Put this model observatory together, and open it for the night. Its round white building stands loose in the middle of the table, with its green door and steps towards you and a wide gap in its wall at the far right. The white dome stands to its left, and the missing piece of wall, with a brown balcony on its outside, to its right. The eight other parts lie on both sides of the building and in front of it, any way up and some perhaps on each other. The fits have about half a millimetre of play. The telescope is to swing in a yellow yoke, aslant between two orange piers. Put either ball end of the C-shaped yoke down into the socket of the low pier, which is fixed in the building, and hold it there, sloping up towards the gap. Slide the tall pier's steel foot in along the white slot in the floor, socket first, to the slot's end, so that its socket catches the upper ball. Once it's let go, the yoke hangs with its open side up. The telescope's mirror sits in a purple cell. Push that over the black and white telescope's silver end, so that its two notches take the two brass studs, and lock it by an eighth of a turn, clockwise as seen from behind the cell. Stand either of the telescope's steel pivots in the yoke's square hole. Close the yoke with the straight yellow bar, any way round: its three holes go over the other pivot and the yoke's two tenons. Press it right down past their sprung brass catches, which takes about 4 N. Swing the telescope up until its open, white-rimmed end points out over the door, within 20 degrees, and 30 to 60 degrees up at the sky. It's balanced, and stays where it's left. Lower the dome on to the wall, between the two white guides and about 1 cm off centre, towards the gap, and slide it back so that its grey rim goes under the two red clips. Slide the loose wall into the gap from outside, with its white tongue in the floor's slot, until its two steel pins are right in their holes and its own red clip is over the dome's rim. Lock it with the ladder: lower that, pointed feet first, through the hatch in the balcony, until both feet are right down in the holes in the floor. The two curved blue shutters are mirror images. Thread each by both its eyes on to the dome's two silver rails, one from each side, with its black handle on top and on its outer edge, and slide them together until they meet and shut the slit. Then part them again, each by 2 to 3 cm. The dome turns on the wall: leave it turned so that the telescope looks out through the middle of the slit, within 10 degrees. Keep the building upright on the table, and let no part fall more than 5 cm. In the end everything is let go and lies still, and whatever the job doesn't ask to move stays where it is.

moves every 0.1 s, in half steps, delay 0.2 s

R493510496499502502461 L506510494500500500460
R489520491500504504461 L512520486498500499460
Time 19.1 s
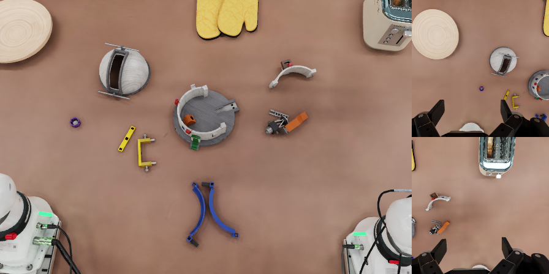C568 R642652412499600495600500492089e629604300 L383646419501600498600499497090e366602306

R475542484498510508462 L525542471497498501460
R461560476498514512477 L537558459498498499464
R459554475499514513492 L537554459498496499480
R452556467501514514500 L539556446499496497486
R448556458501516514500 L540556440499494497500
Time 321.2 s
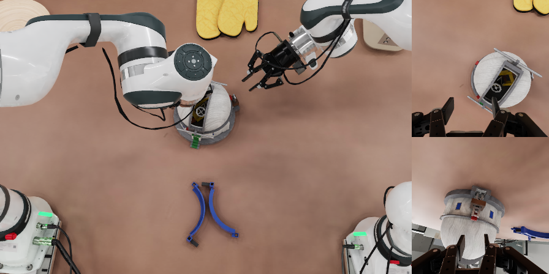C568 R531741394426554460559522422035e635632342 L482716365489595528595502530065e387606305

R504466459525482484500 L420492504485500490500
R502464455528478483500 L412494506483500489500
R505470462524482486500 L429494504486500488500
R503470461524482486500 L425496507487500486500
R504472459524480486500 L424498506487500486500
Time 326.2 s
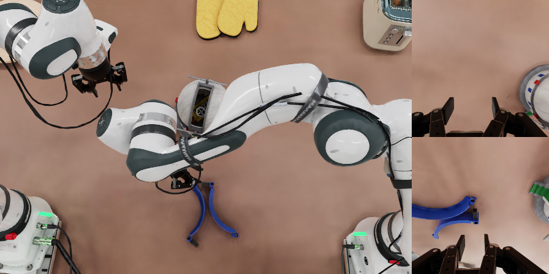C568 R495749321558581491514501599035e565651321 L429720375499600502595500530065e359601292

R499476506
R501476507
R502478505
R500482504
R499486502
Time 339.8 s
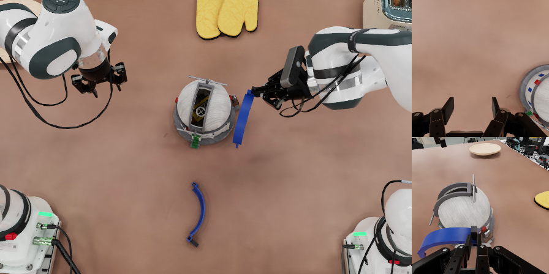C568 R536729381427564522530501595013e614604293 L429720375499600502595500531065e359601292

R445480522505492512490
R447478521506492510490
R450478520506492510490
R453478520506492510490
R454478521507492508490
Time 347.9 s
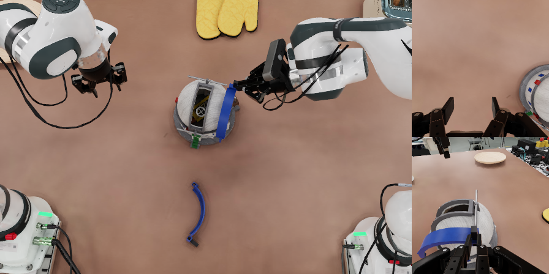C568 R522726385423561520525500597013e615606303 L429720375499600502595500531065e359601292

R524496497
R519496499
R513496501
R502498501
R493498505
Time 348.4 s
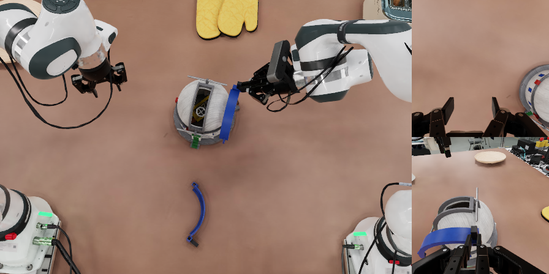C568 R525726384423561520525500597013e615605300 L429720375499600502595500531065e359601292

R487498507
R483498506
R477498508
R475498509
R476498510
R479500513
R483502514
R483502514
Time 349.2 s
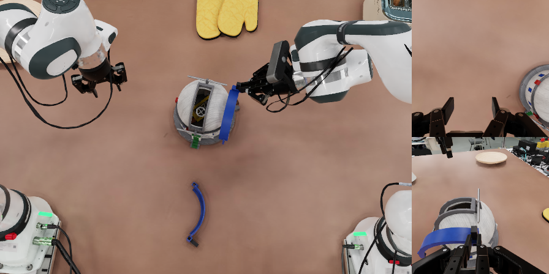C568 R524726383423561519525500597013e615605299 L429720375499600502595500531065e359601292

R485502515
R485502515
R486504513
R488508509
R492510507
R495510504
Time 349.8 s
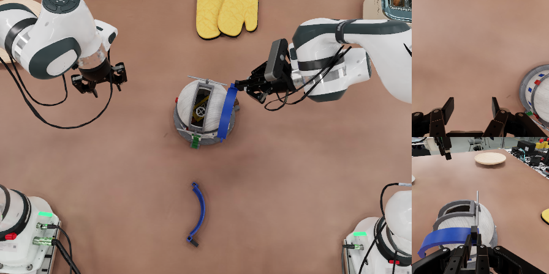C568 R523725384423561520525500597013e615605300 L429720375499600502595500531065e359601292

R500508504
R501504503
hold
R504496502
R504496502
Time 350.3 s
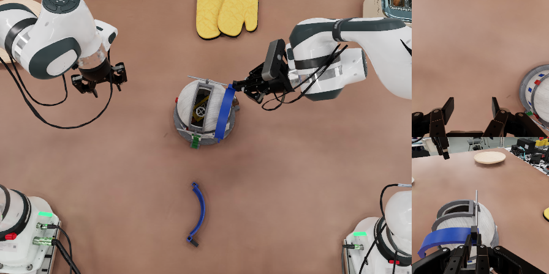C568 R522727385423561520526502596013e615606303 L429720375499600502595500531065e359601292

R504496500
R503496499
R503496499
R503496499
R502496496
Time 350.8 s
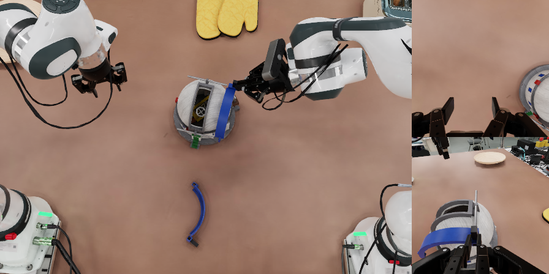C568 R522727385423561520526501597013e615606303 L429720375499600502595500531065e359601292

R502496496
R502496496
R502496496
R502496496
R502496496
R502496496
R502496496
R502498496
R502500496
R502502496
R501502494
R501502494
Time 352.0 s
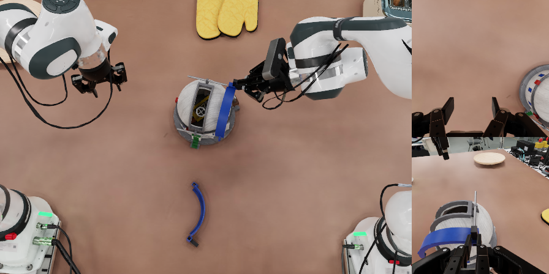C568 R522726385423560520526500597013e615606303 L429720375499600502595500531065e359601292

R502502496
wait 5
R499500502
R497500501
R495500502
R494498503
R492498502
R489498503
R486498504
R485498506
R484498505
R484498507
R484498507
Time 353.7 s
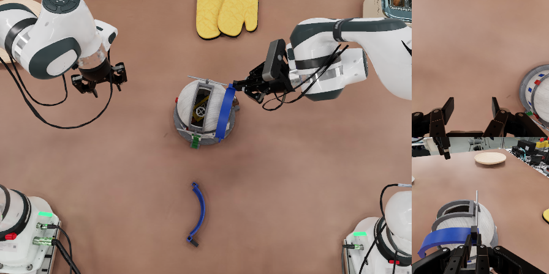C568 R522726384423561520525501597013e615606302 L429720375499600502595500531065e359601292

R485498510
R487498511
R487498511
R488498509
R488500509
R492504507
R494506506
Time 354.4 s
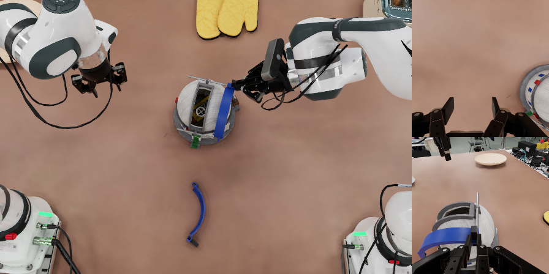C568 R521725385423560520525500597013e615606302 L429720375499600502595500531065e359601292

R494506503
R494506503
R494506503
R494504503
R496502503
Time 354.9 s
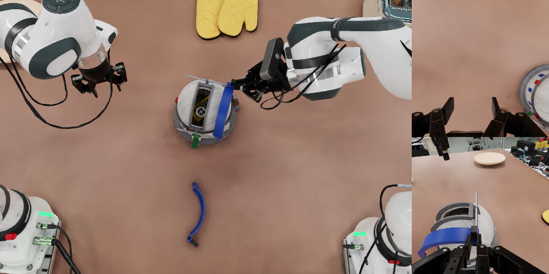C568 R521725385423561520526500597013e615606303 L429720375499600502595500531065e359601292

hold
hold
R504500497
R504500497
R504500497
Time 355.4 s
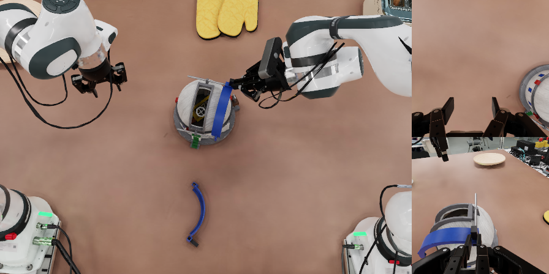C568 R519726386423560520526502596013e615607305 L429720375499600502595500531065e359601292

R504500497
R505500498
R505500498
R504500497
R504500497
R504500497
R504500497
R504500497
R504500497
R503500499500498500490
R500502500
R497502501
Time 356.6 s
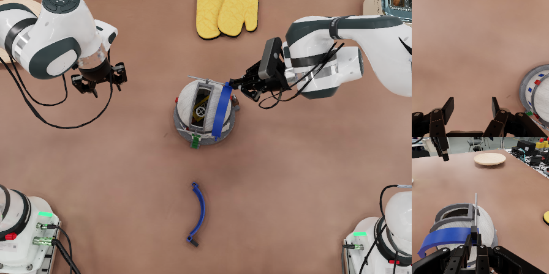C568 R519726386423560520526501597013e615607305 L429720375499600502595500531065e359601292

R496502503
R494500503
R492500502
R489500503
R486500504
R484500505
R481500505
R478502506
R476502507
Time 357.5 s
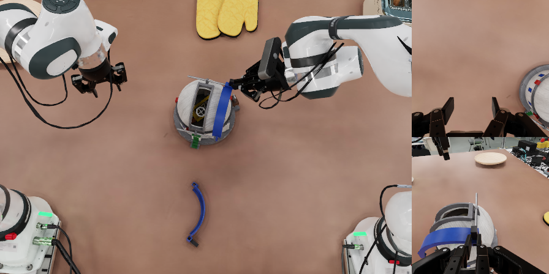C568 R519726386423561520525500597013e615607305 L429720375499600502595500531065e359601292

R473502508
R470502509
R469504510
R469504510
R471504511
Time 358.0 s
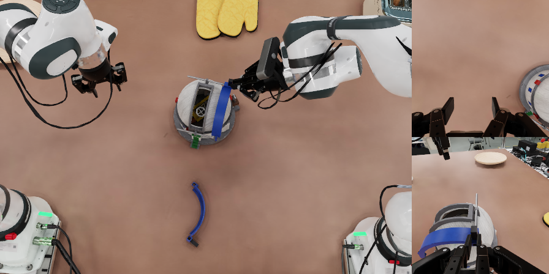C568 R519726386424561520525499597013e615607305 L429720375499600502595500531065e359601292

R472504510
R475504509
R477504508
R479504509
R479504509
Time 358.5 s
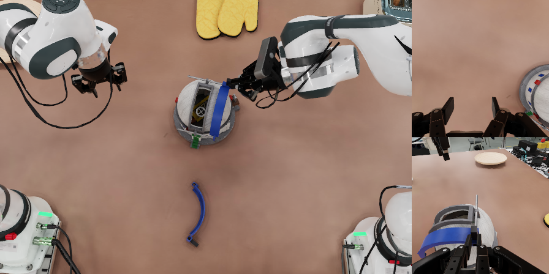C568 R517726386423561520525499597013e614607306 L429720375499600502595500531065e359601292

R482504508
R487504507
R491502504
R495502502
hold
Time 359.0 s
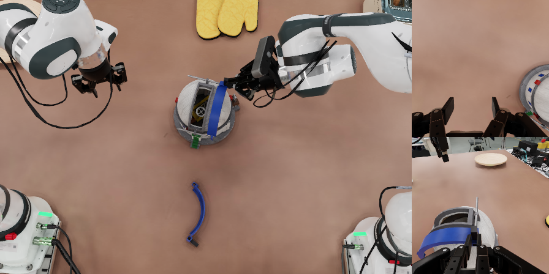C568 R515726387423560520525501597013e614608308 L429720375499600502595500531065e359601292

hold
hold
hold
R502502501498498499514
R502500501498498499508
R502500501498500499508
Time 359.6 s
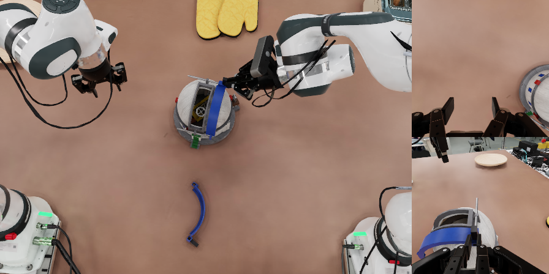C568 R514726387423560519525501597013e614608309 L429720375499600502595500531065e359601292

hold
R504500500
R504498500
R503498499
R503498499
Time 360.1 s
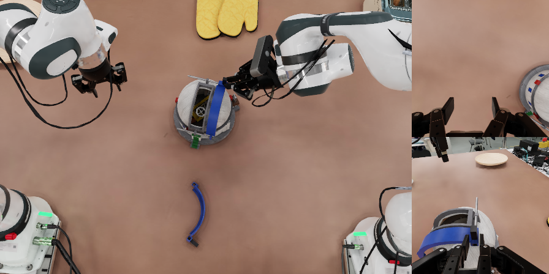C568 R514726387423561519525501597021e614609310 L429720375499600502595500531065e359601292

R502496496
R502496496
R501496498
R503496499
R504496497
R506494497
R516486495
R525478491
R542464486
R558452477
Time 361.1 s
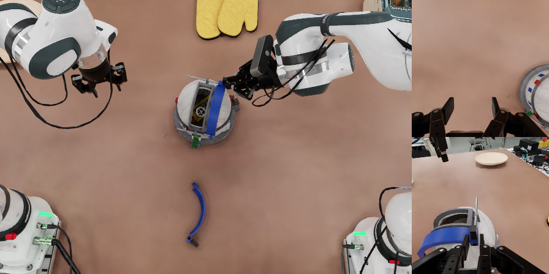C568 R515726387423561518525502597021e614608309 L429720375499600502595500531065e359601292

R566444454
R569440433502502496500
R553448408500504496500
R538454393501506494500
R527464394501508494500
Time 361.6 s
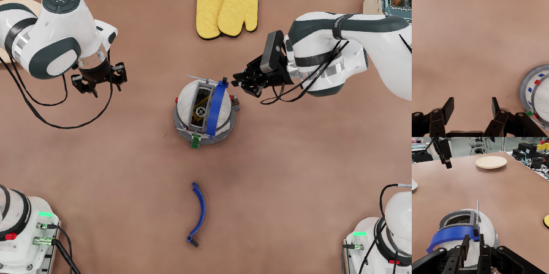C568 R520719384422560518525503597021e614605297 L429720375499600502595500531065e359601292

R516470392503510495500
R510476391502510496500
R507480392502510496500
R512484420503508499500
R513488423503510499515
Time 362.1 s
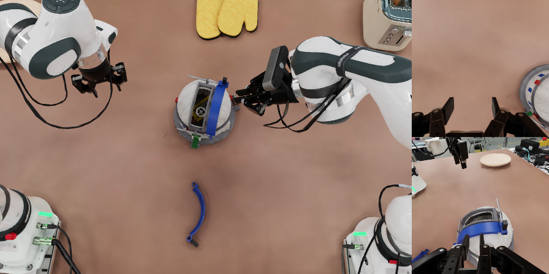C568 R520713366424563519528504596021e612603272 L429720375499600502595500531065e359601292

R513490423503512499515
R508492411501512498514
R512494429504510497500
R511492426504512497500
R512494424505512498500
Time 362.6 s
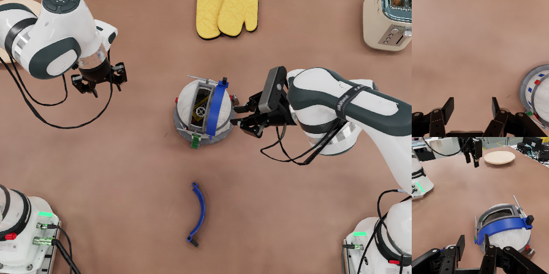C568 R518712352425564520530506595036e614606257 L429720375499600502595500531065e359601292

R511498414504512497500
R513498432505510498500
R513500432505510498500
R514502430504512500500
R509506421504512500500
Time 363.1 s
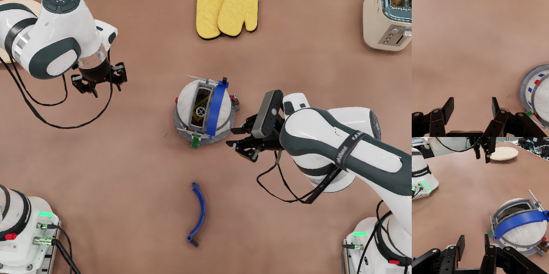C568 R515712336428566522534506594036e620610244 L429720375499600502595500531065e359601292

R513504439504510500500e544524453
R512508436504510500500e541524459
R511510435504510502500
R508518424503512499500
R509514443503510499500
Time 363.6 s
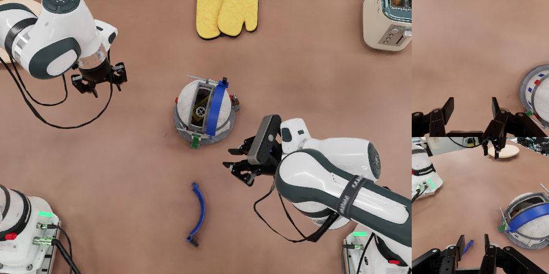C568 R513713321430567525539506592036e626612238 L429720375499600502595500531065e359601292

R505514441504510500500
R498516437504510502500
R496520429504510502500
R496514445504508502500
R496520445504508502500
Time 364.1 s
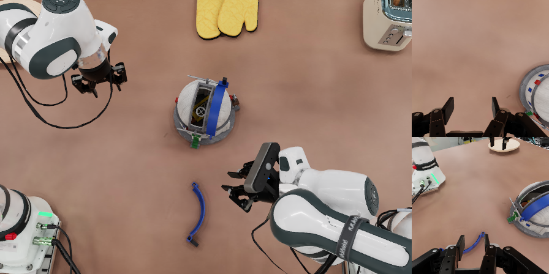C568 R513717309432568527542507590036e629614236 L429720375499600502595500531065e359601292

R494526444503510504500
R493534439502512501500
R493526459504510502500
R491530463504510502500
R491538463504512502500
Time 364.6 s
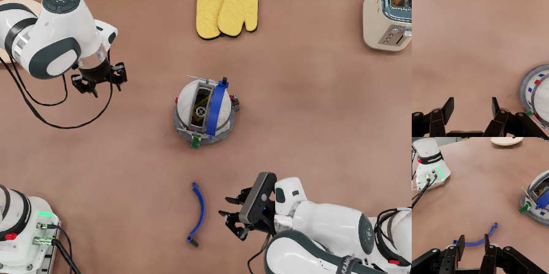C568 R511723292434569528546507589036e629617231 L429720375499600502595500531065e359601292

R490546456505514503500
R491536470505512503500
R489542474507510504500
R488550475507512504500
R489562471507512504500
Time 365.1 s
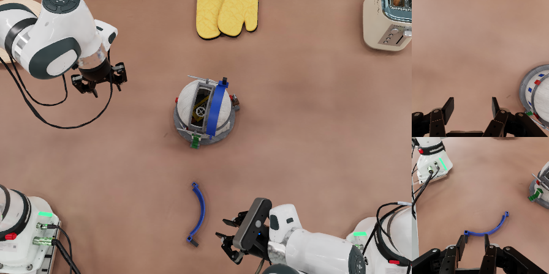C568 R509731280436571529549509587036e625621226 L429720375499600502595500531065e359601292

R489548483509512505500
R487554486510512503500
R488562489509512505500
R488572484507512504500e481596428
R489562494508512502500
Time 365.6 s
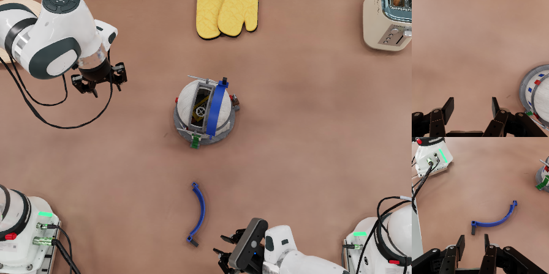C568 R508741271437572531552509585036e621628219 L429720375499600502595500531065e359601292

R488558500510510503500
R487550507510508503500e491582447
R488546509510508503500
R490542510508506502500
R491538511509504500500
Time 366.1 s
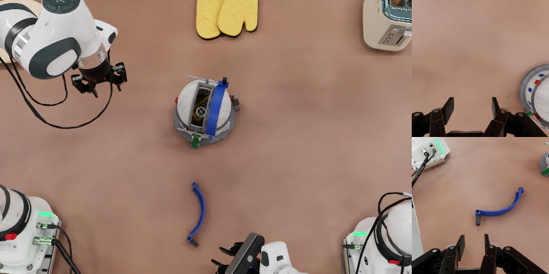C568 R507752265439572533556510582036e618638211 L429720375499600502595500531065e359601292

R491530516509504500500
R491526516506504501500
R493524517506506501500
R496524516506506501500
R496526516506506501500e496546477
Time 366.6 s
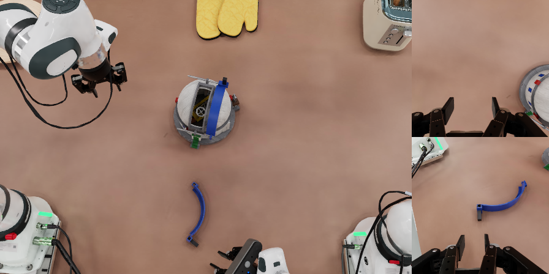C568 R507757263439572534557509581036e617643208 L429720375499600502595500531065e359601292

R498524517506504501500e499546477
R498520520508504502500
R499516522508502502500
R497510521508502502500
R496508520508500502500
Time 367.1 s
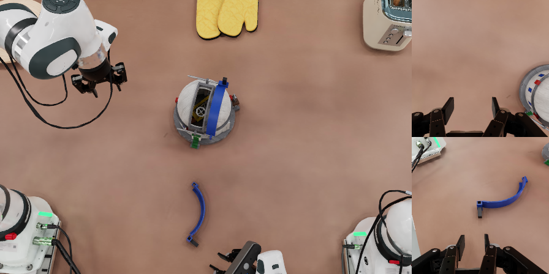C568 R507760263440572535559510580036e617646207 L429720375499600502595500531065e359601292

R497508519506500501500
R498508517
R499508511
R498506504
R498504499
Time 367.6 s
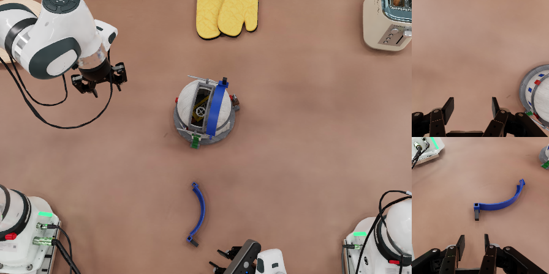C568 R506760265440571538559508580036e617648206 L429720375499600502595500531065e359601292

hold
hold
hold
hold
hold
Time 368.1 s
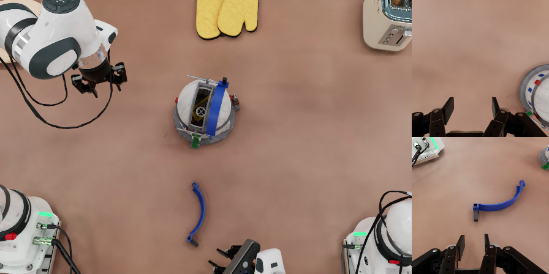C568 R506761265440570538559507580036e617651204 L429720375499600502595500531065e359601292

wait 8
R504500497
R504500497
R504500497
hold
hold
R503500504
R504500505
R503500506
R503500506
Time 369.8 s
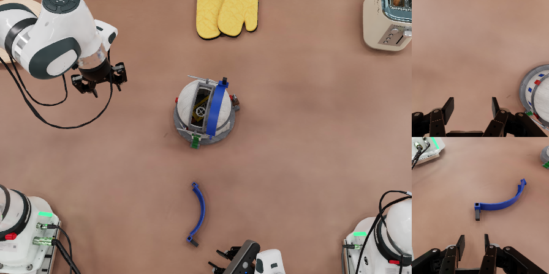C568 R506761265440570537559508580036e617650205 L429720375499600502595500531065e359601292

R503500504
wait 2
R494502506
R488504509
R471508520
R454514529
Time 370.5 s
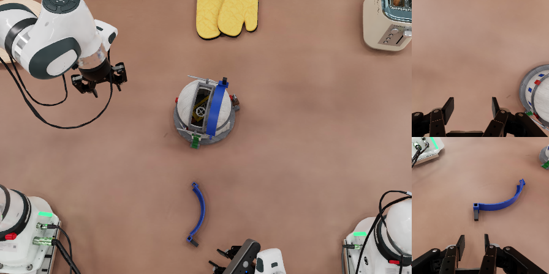C568 R506761265440570538559508580036e616650205 L429720375499600502595500531065e359601292

R440518538501498498500
R430522539
R431526535
R435530530506496501500
R445534522508496502500
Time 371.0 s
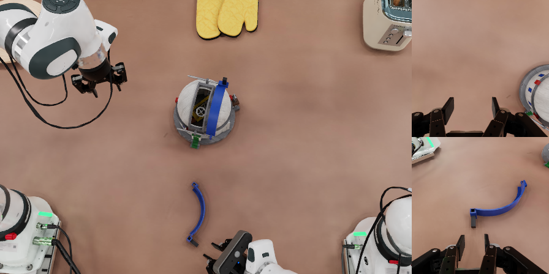C568 R501763270441573536560509580036e610650206 L429720375499600502595500531065e359601292

R454536518511496501500
R460536514512496502500
R465536513512496502500
R469532510511498501500
R474528511510498503500
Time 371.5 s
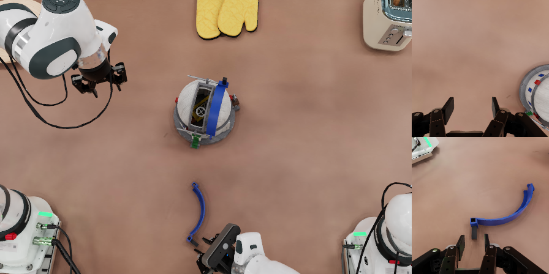C568 R495766273441573534559510580036e604653207 L429720375499600502595500531065e359601292

R476524510508500502500e496560482
R479520509508500502500
R479518509506502501500
R480518507506500501500
R480518507505500503464e497548485
